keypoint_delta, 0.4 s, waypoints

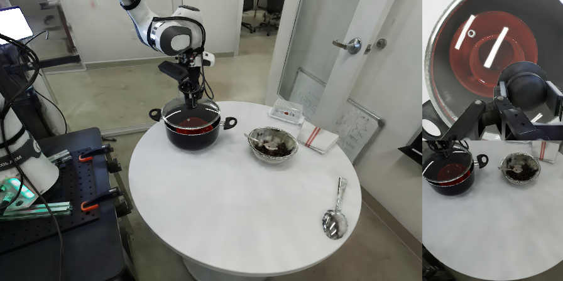R -70 469 809, -2 100 3, -69 -4 72, 45. Camera 649, 2 64 77, 100 -3 0

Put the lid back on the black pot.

R503517501478498522533502464
